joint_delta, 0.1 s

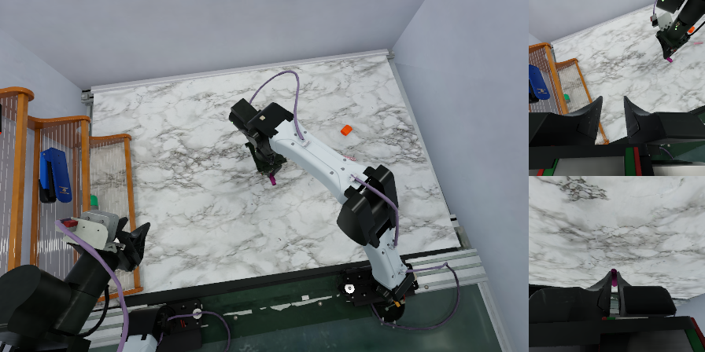R joints 35 133 121 -75 1 23, 347 -46 78, 2 2 -100, 22 -98 -1, 11. L joints -5 39 53 -41 14 12, 233 253 267, 84 -30 -45, -37 -93 -8, 41. Camera 149 -1 766, 27 -4 -96, -16 -99 0

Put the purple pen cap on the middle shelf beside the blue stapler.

R522451467506527625489 L361482448577350416500
